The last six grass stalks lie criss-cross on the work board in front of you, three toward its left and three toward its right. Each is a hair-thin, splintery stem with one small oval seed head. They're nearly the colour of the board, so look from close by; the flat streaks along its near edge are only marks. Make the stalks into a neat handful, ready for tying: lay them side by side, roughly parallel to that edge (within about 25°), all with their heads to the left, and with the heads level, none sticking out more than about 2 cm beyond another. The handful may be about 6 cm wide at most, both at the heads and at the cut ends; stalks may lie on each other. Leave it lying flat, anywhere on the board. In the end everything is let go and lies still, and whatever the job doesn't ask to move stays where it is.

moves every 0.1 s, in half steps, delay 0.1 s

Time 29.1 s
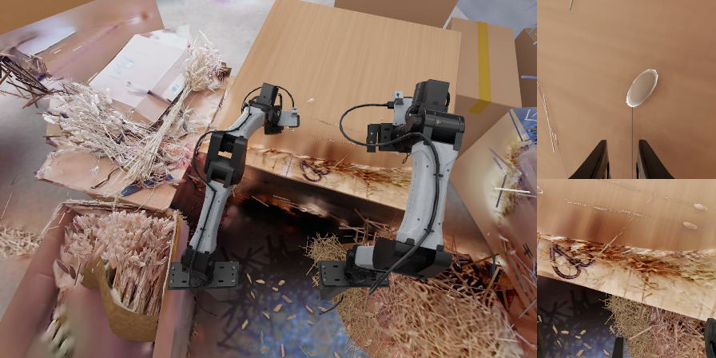C562 R580660367501587550600500499098 L518733438542582540502543410019

L494526498496498506500
L494524498496498506500
L494520498
L500500500500500500500
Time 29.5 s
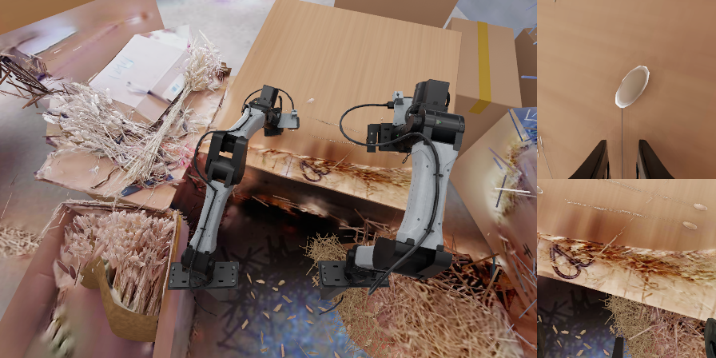C562 R580660367501587550600500499098 L517735437541582539502542409020

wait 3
L498524504496500502493
L497546508492500503493
L497546514494500504489
L491546511492500503491
L484544497488500505494
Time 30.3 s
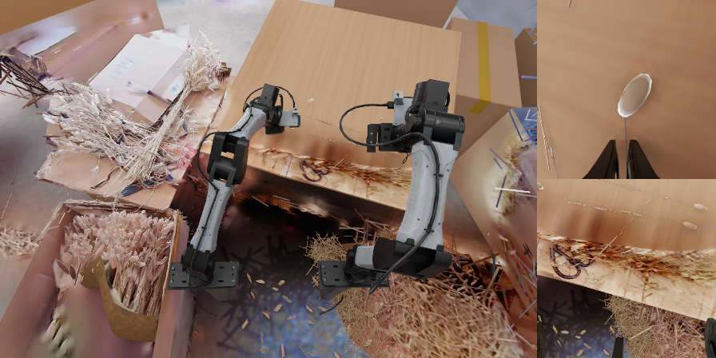C562 R580660367501587550600500499098 L519736441543581541502544410002

L483542489487500507500
L485542483485500507500
L485542481487500507500
L485542481487500507500
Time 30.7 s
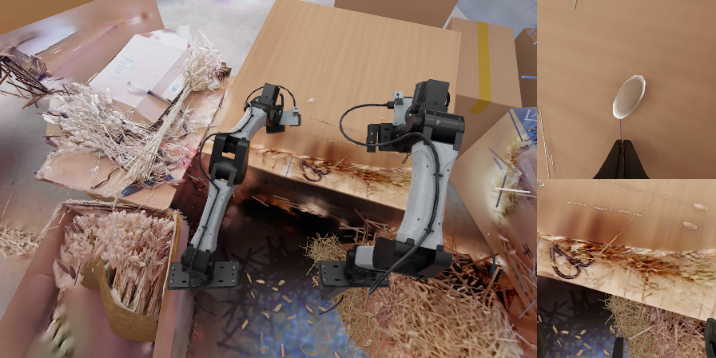C562 R580660367501587550600500499098 L520736442543581541502544410001

L483542481487500507500
L483542481487500507500
L483542481487500507500
L485522485492500505500
L487500489494500506500
L495488488498500504500
L503476486500500502500
L529464486502502502500
L547454487504500500500
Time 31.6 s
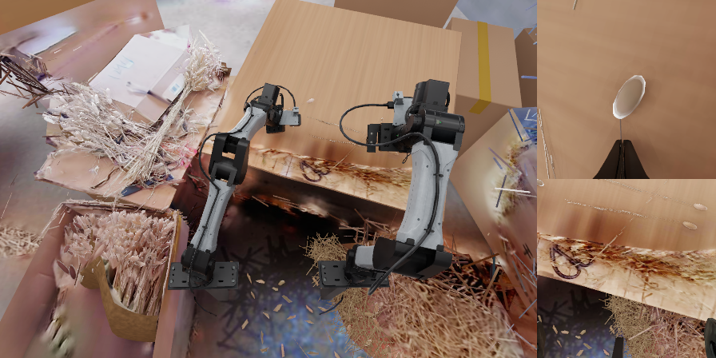C562 R580660367501587550600500499098 L520736442543580541502544410001

L565444488
L567442495508500499500
L540432501510498499500
L506434498506496500500
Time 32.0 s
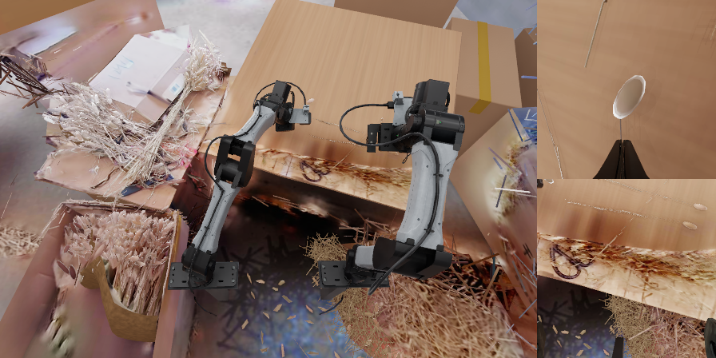C562 R580660367501587550600500499098 L532729440546579541500547412001

L484436499504494502500
L475420508506494500500
L479420513510494499500
L481418517512494497500
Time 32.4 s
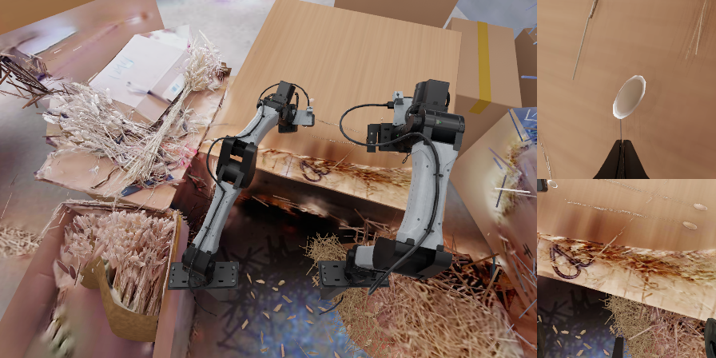C562 R580660367501587550600500499098 L531729437544581538499543410001

L483428515512494497500
L485428515512494499500
L487428513512496497500
L487428513512496497500
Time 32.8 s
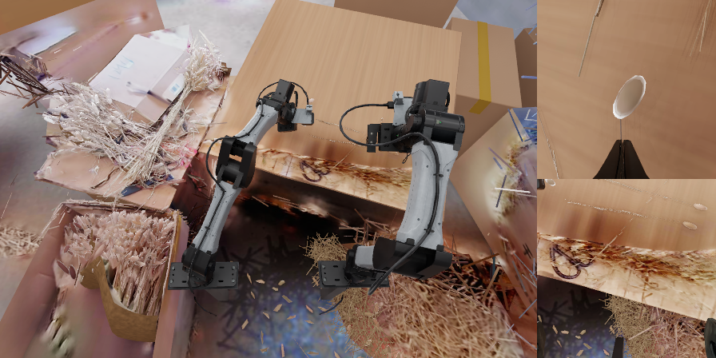C562 R580660367501587550600500499098 L530729437544581538499543410001

L489428515512496497500
L489428515512496497500
L489426515512496497500
L489426517514496497500
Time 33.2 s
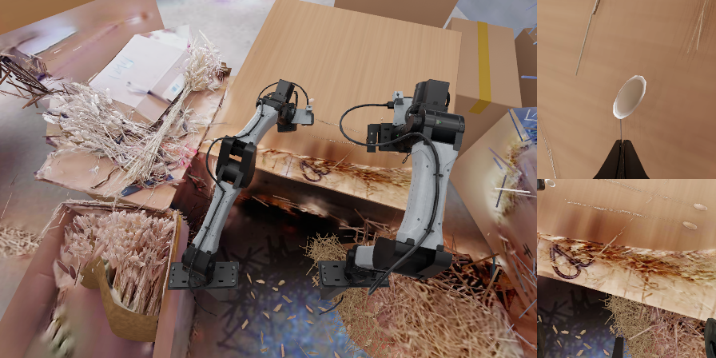C562 R580660367501587550600500499098 L530729437543582538499542409001

L489426517514496497500
L489428517514496497500
L489426517514496497500
L489428517514496497500
L489428517514496497500
L489428517514496497500
L489426517514496497500
L489426517514496497500
L491430517514496497500
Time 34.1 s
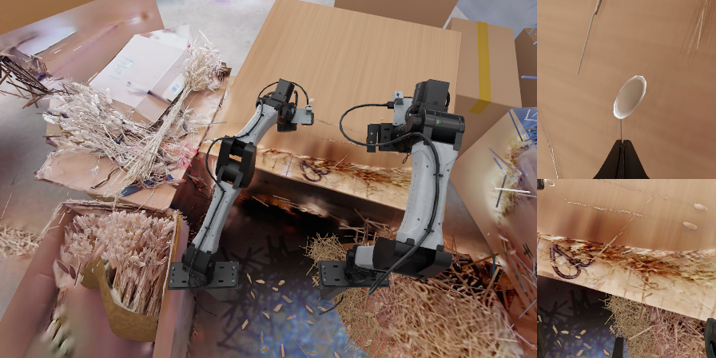C562 R580660367501587550600500499098 L530728438543581539499543410001

L491438515512496497500
L493442514512496497500
L493444514510496497500
L493444514510496497500
L493446514510496497500
L493444514510496497500
L485446511508488497500
L477446510508478497500
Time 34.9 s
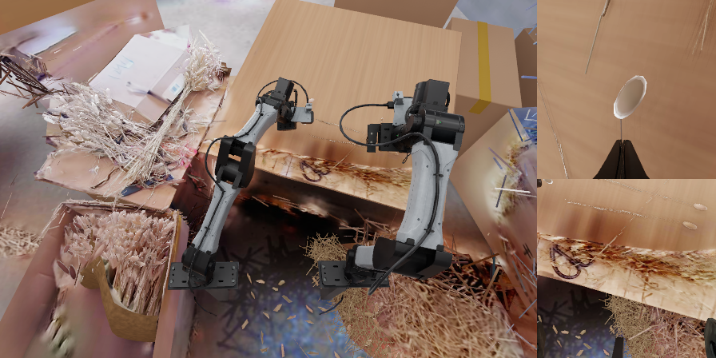C562 R580660367501587550600500499098 L530727438543581539500544410001

L462448505504460496500
L449446506502444496500
L439446508502426494500
L431448507503414492500
